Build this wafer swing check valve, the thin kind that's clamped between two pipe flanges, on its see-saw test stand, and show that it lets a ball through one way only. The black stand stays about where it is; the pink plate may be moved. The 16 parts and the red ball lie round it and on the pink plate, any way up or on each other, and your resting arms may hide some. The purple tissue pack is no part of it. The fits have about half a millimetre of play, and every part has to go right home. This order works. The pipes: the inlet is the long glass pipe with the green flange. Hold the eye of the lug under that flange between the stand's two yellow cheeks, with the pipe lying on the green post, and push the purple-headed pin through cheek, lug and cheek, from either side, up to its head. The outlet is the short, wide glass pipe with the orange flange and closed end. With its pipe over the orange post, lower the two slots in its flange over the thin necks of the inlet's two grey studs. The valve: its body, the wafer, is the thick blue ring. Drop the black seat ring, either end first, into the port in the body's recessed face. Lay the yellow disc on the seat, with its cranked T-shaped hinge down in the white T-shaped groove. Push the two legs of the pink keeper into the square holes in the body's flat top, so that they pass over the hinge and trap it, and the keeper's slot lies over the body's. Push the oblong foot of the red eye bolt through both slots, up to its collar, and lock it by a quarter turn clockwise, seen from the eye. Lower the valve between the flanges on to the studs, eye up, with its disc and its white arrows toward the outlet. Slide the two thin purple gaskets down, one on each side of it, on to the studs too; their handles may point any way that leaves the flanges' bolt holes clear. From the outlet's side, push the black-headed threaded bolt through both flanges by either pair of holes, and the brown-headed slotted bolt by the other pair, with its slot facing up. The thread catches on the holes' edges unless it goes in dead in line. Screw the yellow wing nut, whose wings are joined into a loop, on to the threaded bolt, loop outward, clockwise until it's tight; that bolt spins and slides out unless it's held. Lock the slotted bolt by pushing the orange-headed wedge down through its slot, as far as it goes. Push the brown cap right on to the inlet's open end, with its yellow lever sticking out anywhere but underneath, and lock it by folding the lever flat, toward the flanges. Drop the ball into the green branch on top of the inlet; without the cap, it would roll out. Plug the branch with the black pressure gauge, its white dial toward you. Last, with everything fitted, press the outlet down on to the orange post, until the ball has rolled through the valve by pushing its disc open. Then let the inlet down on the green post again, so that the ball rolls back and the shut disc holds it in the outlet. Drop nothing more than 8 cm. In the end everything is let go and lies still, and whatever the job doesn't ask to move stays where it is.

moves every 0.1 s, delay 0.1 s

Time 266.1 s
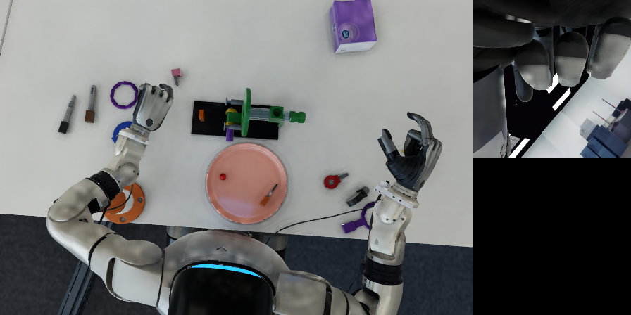C583 R570655283454519587430552451038e562673200 L452707312494580560569460560034e424669243

R505498499 L511506512507513519500
R504498499 L510507512508513519500
R504498499 L511507512508514519500
R503499499 L510507513508514520500
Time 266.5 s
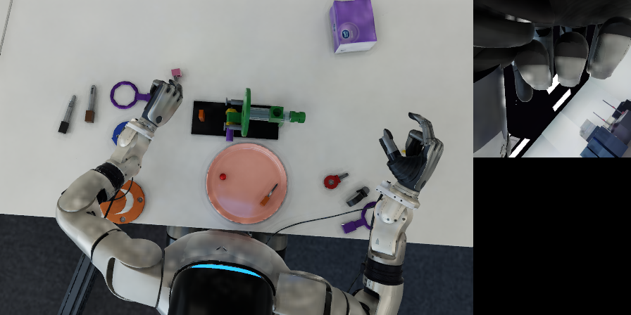C583 R571655283454519587430552452038e562673200 L456709316488572568585472545034e428671247

L509507512507513519500
L508507510506511516500
L506506508505509513500
L505505508504507511500
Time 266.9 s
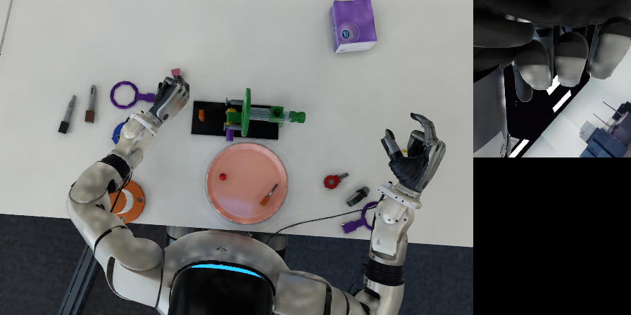C583 R572655283455519587430553452038e562673200 L459711320485564576595487530034e432672251

L505504507504506510500
L505504507504506509500
L505504507504506508500
L504503507504506508500
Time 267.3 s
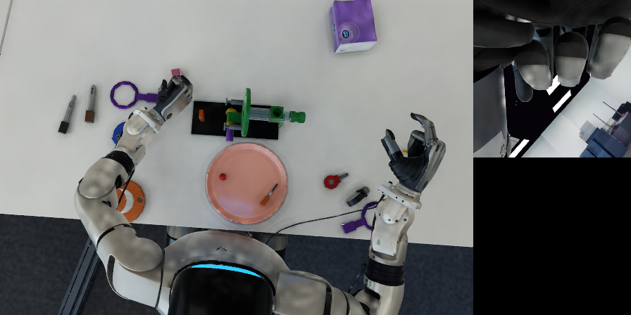C583 R572655283455519587430553452038e562673200 L460713322484559579597496522033e435673253

L502500505503504505500
L501498504502502503500
L501497503
L501497503
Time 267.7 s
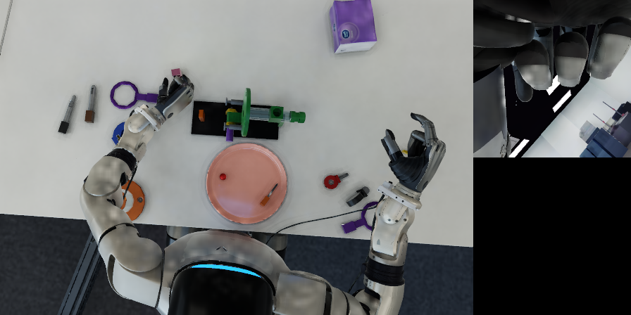C583 R572655283455519587430553452038e562673200 L461714323484557581598501519033e437674254

L502498502
L502498502
L501498502
L501499501
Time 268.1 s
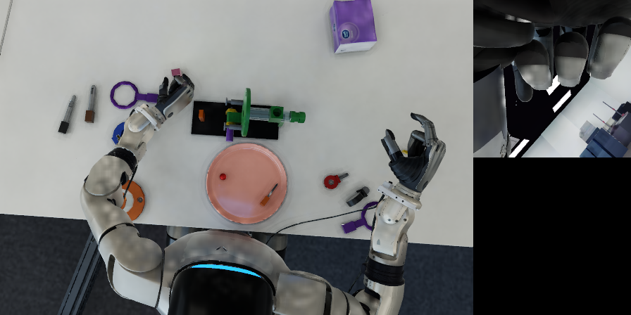C583 R572655283455519587430553452038e562673200 L461714323484556581598501518033e437674254

hold
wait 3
L500503504
L499505508
L497506509
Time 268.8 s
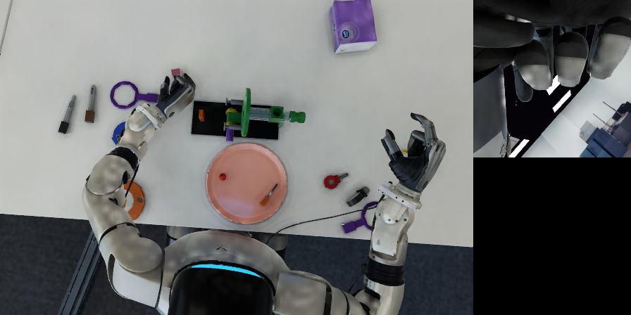C583 R572655283455519587430553452038e562673200 L463715324486555582599501516033e439675255

L493504509
L494503508
L494503508
L494504507
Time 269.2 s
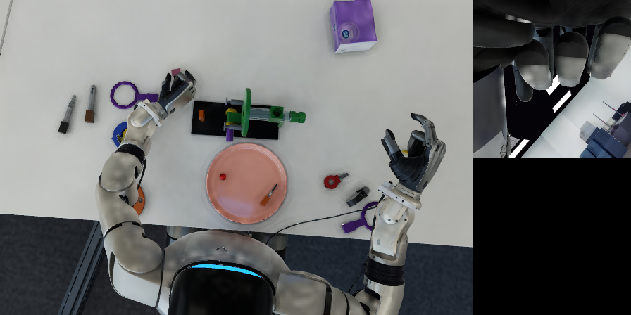C583 R572655283455519587430553452038e562673200 L462716326486555582599501516033e444676256

L493504507
L493502504
L492501502
L493500501499498500468
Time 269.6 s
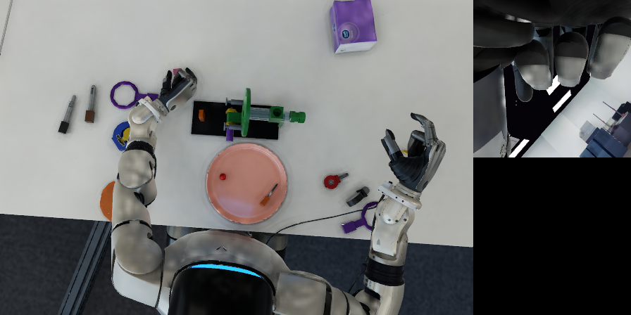C583 R572655283455519587430553452038e562673200 L462717328485555582599501517033e451678258

L497501500499498500468
L498500500499499500484
L499501500500499500484
L500502499499500500484
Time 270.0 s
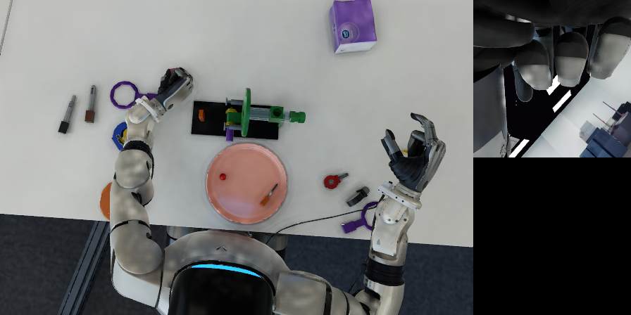C583 R572655283455519587430553452038e562673200 L460716329484555582598501518019e450678258

hold
L498500500
hold
hold
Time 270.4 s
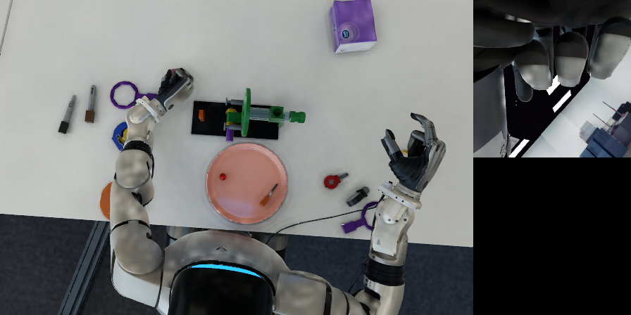C583 R572655283455519587430553452038e562673200 L461717328484556581598501518019e450678258

hold
hold
R486499495505501494500 L500485499
R472498491510501489500 L500471499500500498490
R459497488513500484500 L509471491495500492490
